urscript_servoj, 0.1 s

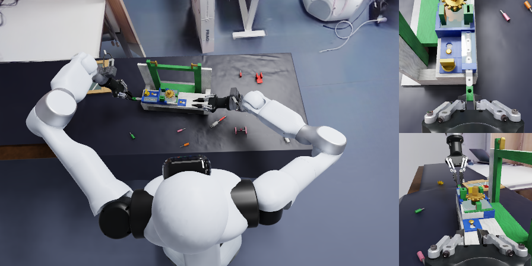R joints -6 36 -50 90 59 2 -38, 509 -31 113, 27 90 -34, 95 -30 -3, 23. L joints 132 58 -53 -55 -68 -22 64, 573 279 99, -8 -41 -91, -98 18 0, 12. Camera -28 -21 1167, 34 -2 -94, -9 -100 -1
servoj([-0.1076, 0.6221, -0.8766, 1.5665, 1.0336, 0.0264, -0.6641]) # right
rq_move(191) # right
servoj([2.2975, 1.0073, -0.9289, -0.9589, -1.1841, -0.3804, 1.1152]) # left
rq_move(221) # left

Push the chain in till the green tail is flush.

rq_move(189) # right
servoj([2.2906, 1.0144, -0.9301, -0.9756, -1.1840, -0.3700, 1.1074]) # left
rq_move(255) # left
